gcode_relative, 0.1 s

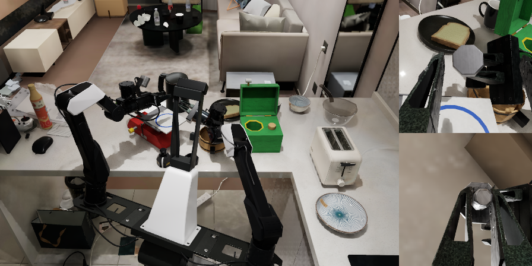R 429 170 209, 6 94 33, -83 23 -50, 12. L 375 216 278, 88 -47 -10, -43 -86 27, 54. Camera -623 -373 1003, 71 31 -63, 39 -92 -1

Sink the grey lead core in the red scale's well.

T1 G91 G1 X0.0 Y0.0 Z0.0 A0.0 B0.0 C0.0 S0.0
T2 G91 G1 X0.0 Y0.0 Z0.0 A0.0 B0.0 C0.0 S55.3
